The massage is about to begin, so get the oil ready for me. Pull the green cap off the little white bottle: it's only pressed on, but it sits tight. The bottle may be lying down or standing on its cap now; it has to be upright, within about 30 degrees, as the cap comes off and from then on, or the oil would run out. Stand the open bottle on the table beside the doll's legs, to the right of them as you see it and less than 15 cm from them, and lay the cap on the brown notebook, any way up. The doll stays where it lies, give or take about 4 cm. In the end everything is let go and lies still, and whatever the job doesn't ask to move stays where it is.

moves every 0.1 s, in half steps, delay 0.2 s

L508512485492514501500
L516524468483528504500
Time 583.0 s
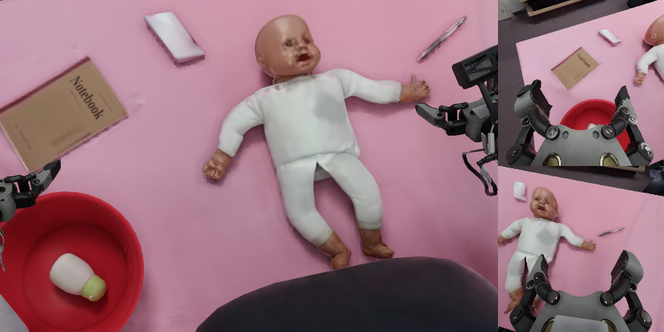C576 R580708334466558574590498543121e598700215 L412701303508557582599501490121e444698191

L511530461481532508500e414474459
L511532461481532508500e403466454
L511536457479534509500
L513536457479534509500
L513532459481534510500e421452474
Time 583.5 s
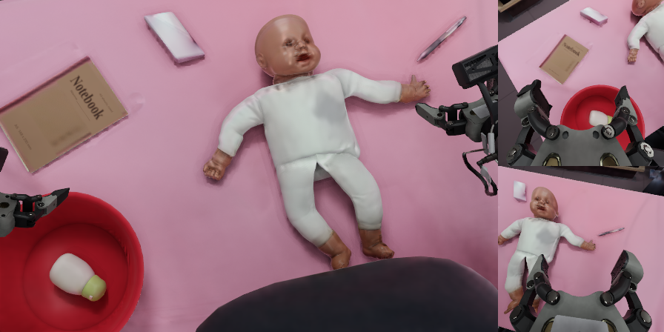C576 R580708334466558574590498543121e598700215 L417708294527569567592502462121e428692185

L513532461483534510500e415442473
L511536457480534514500
L515534458482534514500
L515532460484534514500e442446493
L513530461484532514500e438438494
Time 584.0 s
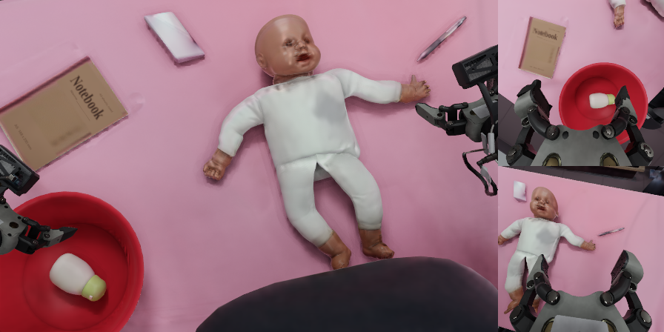C576 R580708334466558574590498543121e598700215 L421716284537581545576502435121e411681181

L511534457484534516500
L515532460486534514500
L515530462488534517500e463454508
L513528461490534517500e459448509
L513528459490536519493
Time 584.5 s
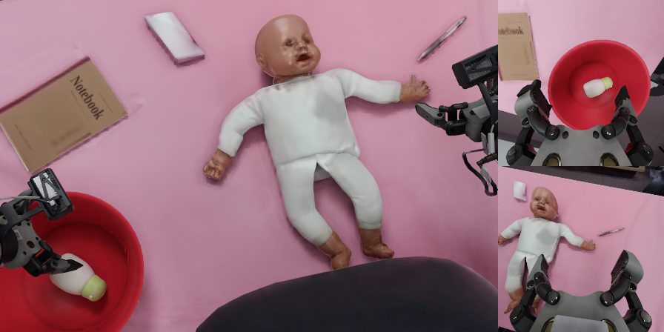C576 R580708334466558574590498543121e598700215 L425724274536590524553501415121e401670181

L515528462492534519493
L515526462494536519460
L515526460492536519462e466438528
L513526461494536519464
L510524467496534520482
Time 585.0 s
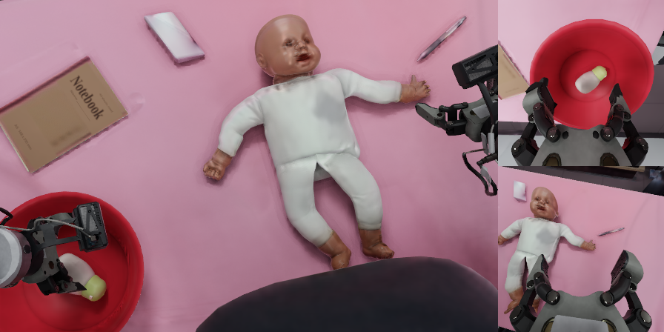C576 R580708334466558574590498543121e598700215 L429731264525597507523501403084e392657186

L512522467498534520492
L512518471500536520500
L511516473500536520500
L509514479502534518500
L505506489501520510500
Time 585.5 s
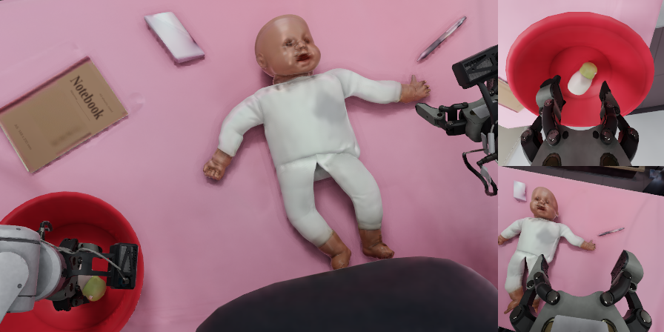C576 R580708334466558574590498543121e598700215 L431737257509600500495501400066e389650192

L505506489501520510500
L501508488504526515500
L505506489503520512500
L503504490503520512500
L505506493505526513500
